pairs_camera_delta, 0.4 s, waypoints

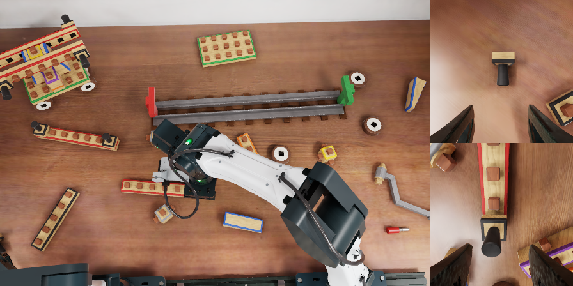R -30 95 846, -1 35 93, 9 -93 35, 57. L -490 274 788, -39 -18 90, 78 -59 22, 53. Camera 898, -1 -35 -94

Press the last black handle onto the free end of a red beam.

R: position x=+0 y=+0 z=+0 rotation rx=+0.0 ry=+0.0 rz=+0.0 grip=+1 | L: position x=-5 y=-1 z=+21 rotation rx=+1.9 ry=-0.5 rz=+2.1 grip=+1
